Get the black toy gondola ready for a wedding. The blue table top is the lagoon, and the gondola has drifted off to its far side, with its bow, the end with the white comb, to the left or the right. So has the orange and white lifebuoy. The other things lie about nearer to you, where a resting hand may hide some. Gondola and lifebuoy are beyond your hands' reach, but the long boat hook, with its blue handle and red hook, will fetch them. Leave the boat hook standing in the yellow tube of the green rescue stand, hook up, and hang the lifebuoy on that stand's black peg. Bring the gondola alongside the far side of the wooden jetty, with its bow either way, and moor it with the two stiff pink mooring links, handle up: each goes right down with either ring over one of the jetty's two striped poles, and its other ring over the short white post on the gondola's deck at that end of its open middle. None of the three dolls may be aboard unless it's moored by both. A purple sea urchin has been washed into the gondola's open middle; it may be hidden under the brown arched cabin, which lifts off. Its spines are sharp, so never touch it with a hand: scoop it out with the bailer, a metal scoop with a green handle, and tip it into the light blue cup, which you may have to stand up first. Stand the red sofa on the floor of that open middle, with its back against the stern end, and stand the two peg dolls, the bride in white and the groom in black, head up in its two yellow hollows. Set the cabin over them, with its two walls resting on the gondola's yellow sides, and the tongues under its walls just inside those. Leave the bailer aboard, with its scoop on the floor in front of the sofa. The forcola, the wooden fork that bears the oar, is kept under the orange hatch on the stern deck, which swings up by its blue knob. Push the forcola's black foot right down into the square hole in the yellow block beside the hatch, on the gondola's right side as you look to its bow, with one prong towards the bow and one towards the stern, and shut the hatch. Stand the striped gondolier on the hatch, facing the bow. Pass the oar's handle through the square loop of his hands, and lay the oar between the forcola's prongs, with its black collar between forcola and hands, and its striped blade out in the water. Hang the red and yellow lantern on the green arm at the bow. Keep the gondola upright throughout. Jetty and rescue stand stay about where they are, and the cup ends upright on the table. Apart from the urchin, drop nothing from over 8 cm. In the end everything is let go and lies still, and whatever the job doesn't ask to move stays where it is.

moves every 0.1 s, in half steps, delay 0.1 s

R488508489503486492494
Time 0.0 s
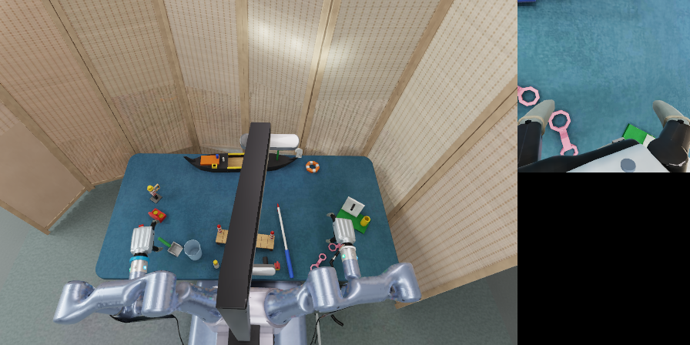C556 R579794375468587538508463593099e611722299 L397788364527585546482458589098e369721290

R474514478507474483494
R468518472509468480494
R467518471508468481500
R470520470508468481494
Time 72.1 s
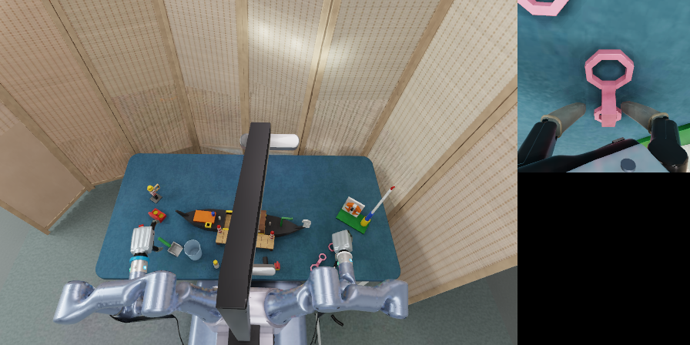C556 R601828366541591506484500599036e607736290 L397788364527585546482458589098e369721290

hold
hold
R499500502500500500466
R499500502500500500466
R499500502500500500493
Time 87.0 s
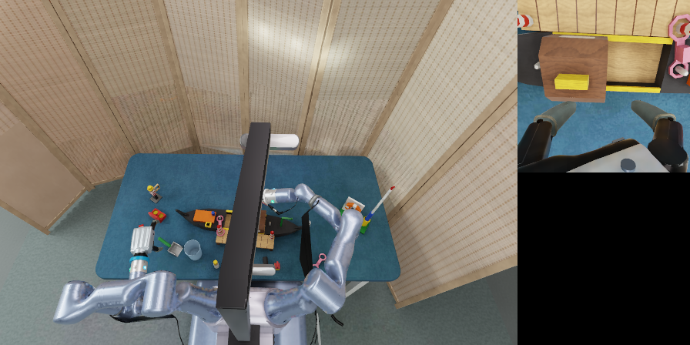C556 R490790395500600503400500507056e579726346 L397788364527585546482458589098e369721290

R522488507497504501500
R519490508
R517492507
R517492504500502500500
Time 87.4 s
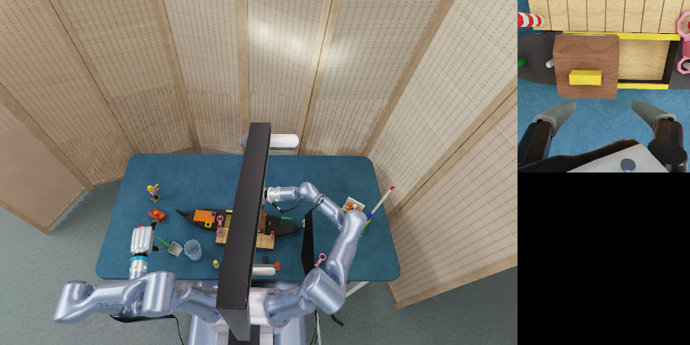C556 R494788396500600502400500509057e581724345 L397788364527585546482458589098e369721290

R517490507500504500500
R516490506497504501500
R510494507
R507496504
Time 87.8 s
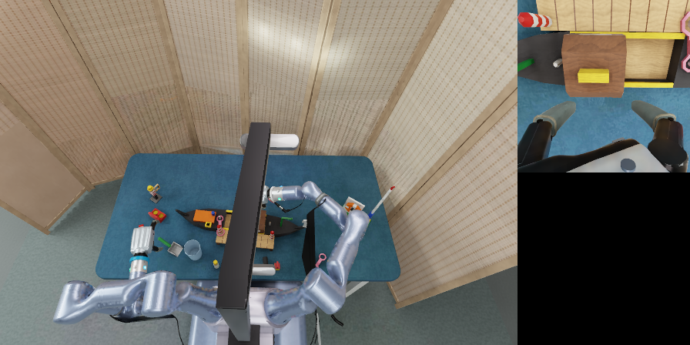C556 R497787396500600500401500511057e582723345 L397788364527585546482458589098e369721290

R502496504
R501496503
R501496503
R501496503
R501496503
R501496503
R502496504
R501496503
R501498503
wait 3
R512518486
R522540471
R518558473
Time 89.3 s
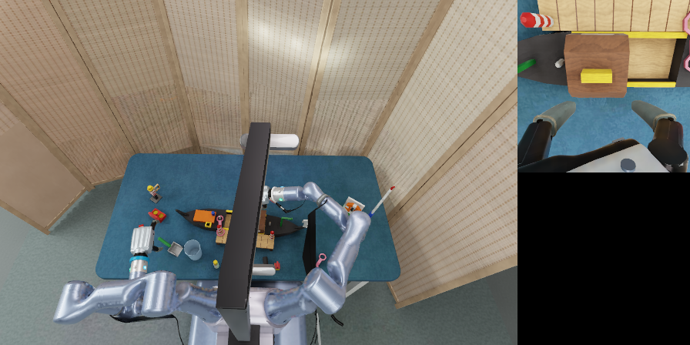C556 R498789395500600501401500511057e583725344 L397788364527585546482458589098e369721290

R505564489
R499552497
R501540496
R498520496
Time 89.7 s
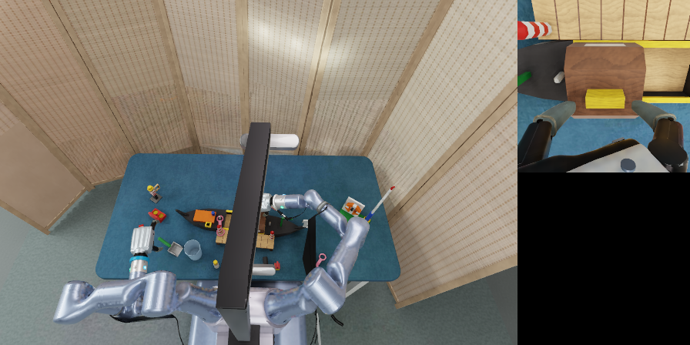C556 R500800393500600501401500511057e584731341 L397788364527585546482458589098e369721290

R499508497
hold
hold
hold
R501502498500502500460
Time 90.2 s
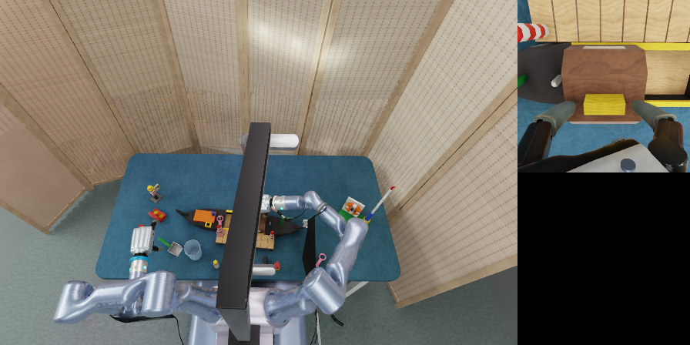C556 R500801393500600500401500511057e583733341 L397788364527585546482458589098e369721290

R500502500500502500460
R500502500500500500461
R501502498500500500466
R501502498500500500466
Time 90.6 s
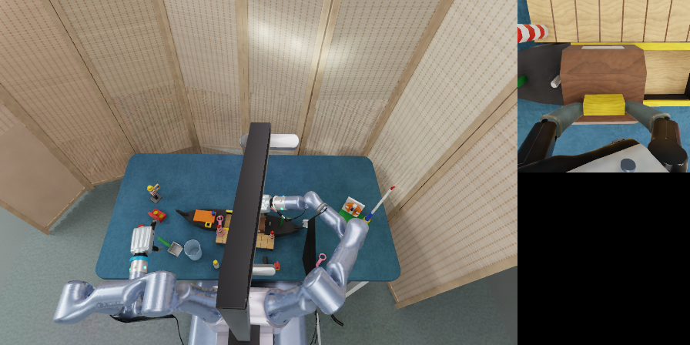C556 R500801393500600500401499512039e583733341 L397788364527585546482458589098e369721290

R500502500500500500466
R500484500
R501466498
R502438501
R501422503
